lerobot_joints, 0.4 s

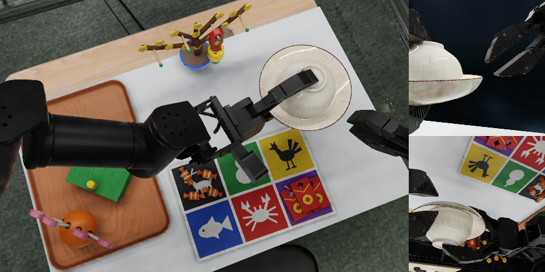R joints -40 -99 83 -126 29 -6 -2, 362 -245 177, 57 56 -60, 42 42 80, 23. L joints -70 24 -121 -92 -15 19 36, 446 -164 165, 50 -87 0, -1 0 -100, 78. Camera 150 39 877, 26 0 -96, -1 -100 0
{"right_j1.pos": -39.6, "right_j2.pos": -98.8, "right_j3.pos": 82.9, "right_j4.pos": -126.1, "right_j5.pos": 28.8, "right_j6.pos": -6.3, "right_j7.pos": -1.8, "right_grip.pos": 22, "left_j1.pos": -70.5, "left_j2.pos": 24.1, "left_j3.pos": -120.5, "left_j4.pos": -91.6, "left_j5.pos": -15.1, "left_j6.pos": 18.7, "left_j7.pos": 35.9, "left_grip.pos": 73}

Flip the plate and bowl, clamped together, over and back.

{"right_j1.pos": -39.3, "right_j2.pos": -101.1, "right_j3.pos": 83.5, "right_j4.pos": -126.7, "right_j5.pos": 29.1, "right_j6.pos": -7.5, "right_j7.pos": -3.3, "right_grip.pos": 22, "left_j1.pos": -69.8, "left_j2.pos": 24.2, "left_j3.pos": -119.6, "left_j4.pos": -90.3, "left_j5.pos": -12.9, "left_j6.pos": 15.2, "left_j7.pos": 36.8, "left_grip.pos": 34}
